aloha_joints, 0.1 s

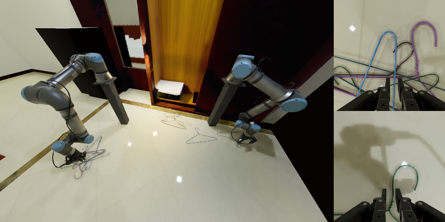R joints -211 -203 -87 20 92 35, -294 -875 21, 0 0 -100, -40 92 0, 20. L joints -277 -192 -67 -13 90 -45, -559 846 77, 1 0 -100, -61 79 -1, 17. Camera -891 -8 1075, 73 2 -68, 3 -100 0
[-4.839, -3.351, -1.171, -0.222, 1.564, -0.790, 0.19, -3.689, -3.536, -1.527, 0.342, 1.598, 0.606, 0.23]

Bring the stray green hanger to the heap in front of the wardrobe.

[-4.839, -3.351, -1.171, -0.222, 1.564, -0.790, 0.20, -3.698, -3.542, -1.517, 0.336, 1.597, 0.597, 0.22]
